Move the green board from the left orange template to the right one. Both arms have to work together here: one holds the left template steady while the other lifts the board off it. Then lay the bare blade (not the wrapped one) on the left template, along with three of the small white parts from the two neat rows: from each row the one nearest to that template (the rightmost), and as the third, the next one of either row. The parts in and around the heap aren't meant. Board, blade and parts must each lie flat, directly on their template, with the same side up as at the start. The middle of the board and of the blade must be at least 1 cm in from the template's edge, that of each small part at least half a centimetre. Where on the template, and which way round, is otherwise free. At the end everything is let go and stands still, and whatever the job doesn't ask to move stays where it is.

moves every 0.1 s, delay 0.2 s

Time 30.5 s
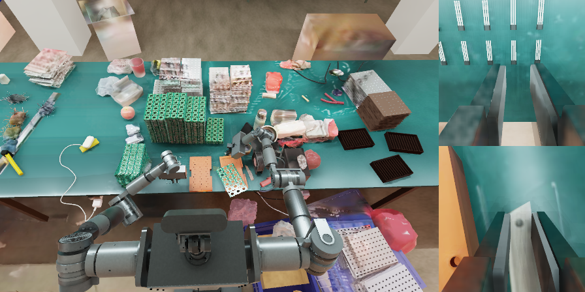C557 R517826446447585504508500600011e573748366 L440822393499600500600501504014e385772344

hold
R500494500
R500488501
R500490502
R500490501
R500488501
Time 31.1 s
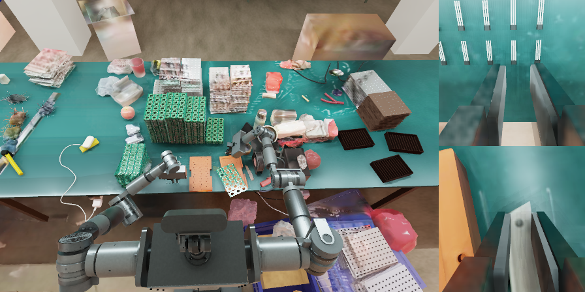C557 R517822447447585504507500600011e573749366 L440822393499600500600501504014e385772344

R500491501
R500490501
R500487501
R500490501
R500496501e495500499
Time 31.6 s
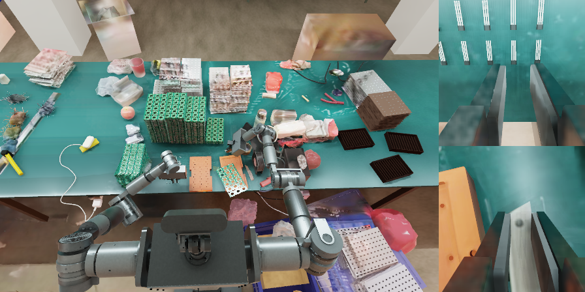C557 R517817447447585504508500600011e573749366 L440822393499600500600501504014e385772344

Re495500499
R496498500
hold
hold
hold
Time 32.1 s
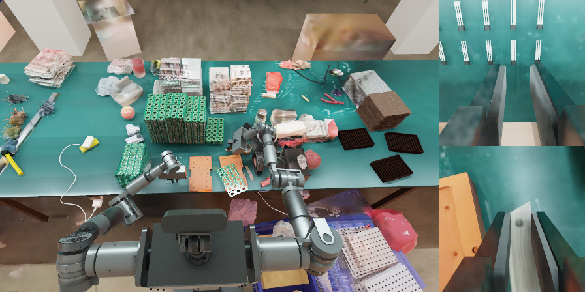C557 R518815447447585504508500600011e570750364 L440822393499600500600501504014e385772344

hold
R483502494e489508494
R442507479501498501500e464520482
R401509460501497503500e439529467
R383505446500499505500e427530455
R395498446500501507500e433523452
R431496460499501506500e455513464
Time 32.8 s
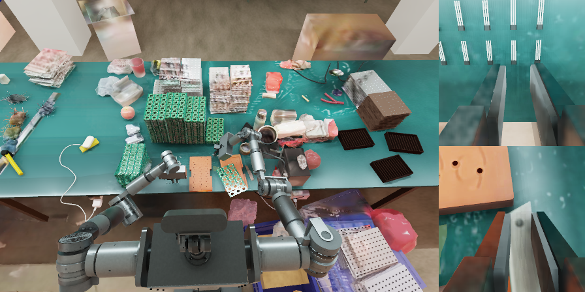C557 R485818433445583505507499600011e555756355 L440822393499600500600501504014e385772344

R470498480499500503500e481504485
R492499495
hold
hold
hold
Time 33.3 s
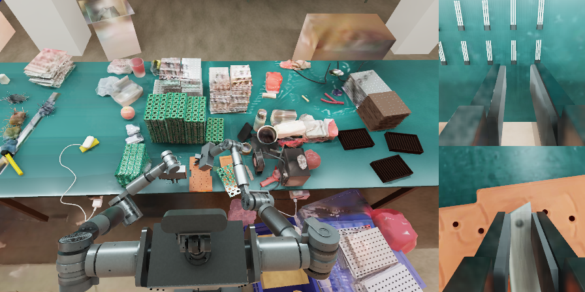C557 R468817422441580505508500600011e540762343 L440822393499600500600501504014e385772344

R501503500
R500506500
R500507500
R500506500
R500504500e509504503
R500502499e510504504
R504505500
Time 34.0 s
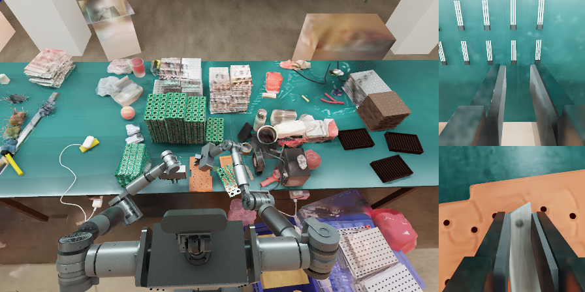C557 R467819421440580505508500600011e541762343 L440822393499600500600501504014e385772344

R502503501500500500517
R501501500500500500517
R501500500500500500505
hold
hold
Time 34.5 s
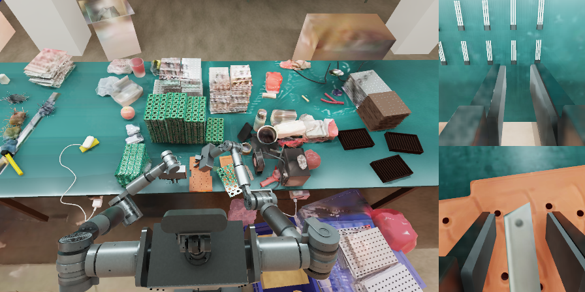C557 R468820422441580505508500600028e543763344 L440822393499600500600501504014e385772344

hold
R500496500
R500491500
R500489500
R499489501
R499494501e505500504
R500498500e506501503
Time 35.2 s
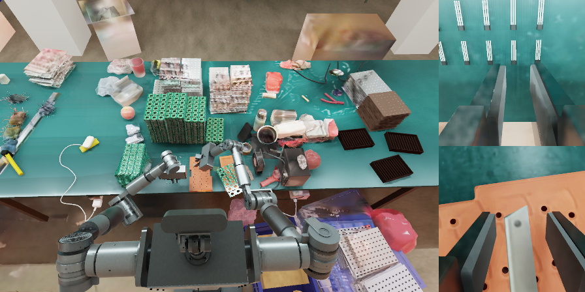C557 R468817422440580505508500600028e543763344 L440822393499600500600501504014e385772344

R503501501
hold
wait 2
R508497502e503501502
R528489505499501501500e513505503
R553479508e524509504
